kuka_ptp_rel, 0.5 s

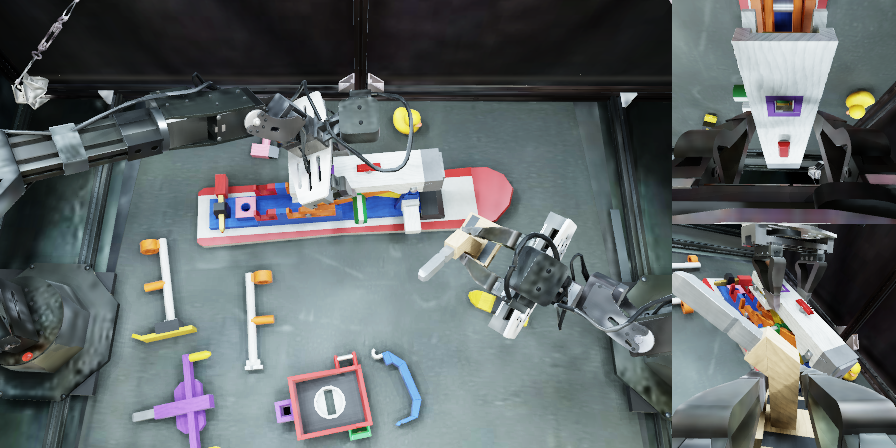R joints 8 -24 62 76 -43 -74, 98 -135 181, 56 76 -33, 82 -45 35, 19. L joints 31 13 10 -20 39 36, 216 18 124, 5 -53 -85, 99 11 -1, 51. Camera -127 -7 849, 35 5 -94, 3 -100 -4

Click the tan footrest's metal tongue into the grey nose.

R: PTP_REL {A1 -0.33, A2 5.79, A3 1.73, A4 6.99, A5 -17.17, A6 -0.11}
R: GRIP(0.0)
L: GRIP(10.0)
